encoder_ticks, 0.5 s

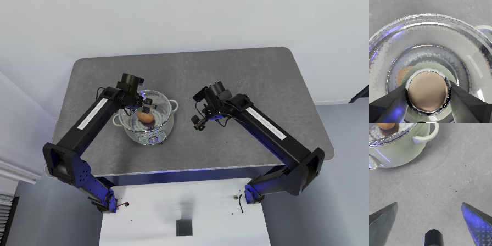R joints 33 80 76 -54 -4 -9, 294 -105 215, 38 35 -85, 67 -74 -1, 74. L joints -21 94 85 -50 -1 0, 383 143 189, 45 -19 -87, -38 -92 0, 44. Camera -125 -25 929, 48 -1 -88, -6 -100 -2
2426,2959,2918,1437,2006,1949,74,1804,3115,3015,1479,2037,2043,44

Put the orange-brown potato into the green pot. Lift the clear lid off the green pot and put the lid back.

2426,2959,2918,1437,2006,1949,75,1809,3069,2922,1585,2043,2051,0
